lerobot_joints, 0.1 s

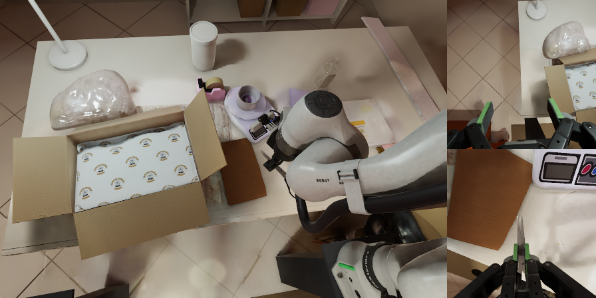R joints 9 -1 23 -158 2 156 0, 333 -273 84, 0 0 -100, 54 -84 0, 13. L joints 5 -62 6 -159 2 127 10, 352 541 412, 49 1 -87, 1 -100 0, 91. Camera 109 -14 809, 37 -13 -92, -16 -98 8
{"right_j1.pos": 9.3, "right_j2.pos": -1.3, "right_j3.pos": 23.1, "right_j4.pos": -157.6, "right_j5.pos": 1.8, "right_j6.pos": 156.4, "right_j7.pos": 0.1, "right_grip.pos": 14, "left_j1.pos": 4.8, "left_j2.pos": -62.2, "left_j3.pos": 6.5, "left_j4.pos": -159.4, "left_j5.pos": 2.3, "left_j6.pos": 126.5, "left_j7.pos": 10.0, "left_grip.pos": 100}

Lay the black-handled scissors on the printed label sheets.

{"right_j1.pos": 9.2, "right_j2.pos": -1.1, "right_j3.pos": 23.1, "right_j4.pos": -157.1, "right_j5.pos": 1.7, "right_j6.pos": 156.2, "right_j7.pos": 0.2, "right_grip.pos": 0, "left_j1.pos": 4.8, "left_j2.pos": -62.2, "left_j3.pos": 6.5, "left_j4.pos": -159.4, "left_j5.pos": 2.3, "left_j6.pos": 126.5, "left_j7.pos": 10.0, "left_grip.pos": 100}
